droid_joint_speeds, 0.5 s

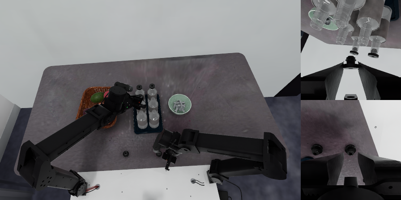R joints 62 72 42 -46 2 0, 110 -105 79, 9 22 -97, -89 46 2, 25. L joints -37 88 64 -8 4 -15, 351 8 209, 59 -59 -55, 54 79 -27, 28. Camera -93 -15 920, 51 -3 -86, -9 -100 -1

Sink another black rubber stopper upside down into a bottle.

[0.02, 0.08, -0.01, 0.02, 0.01, 0.01, 0.70, -0.01, 0.15, 0.23, -0.23, -0.12, 0.37, 1.00]
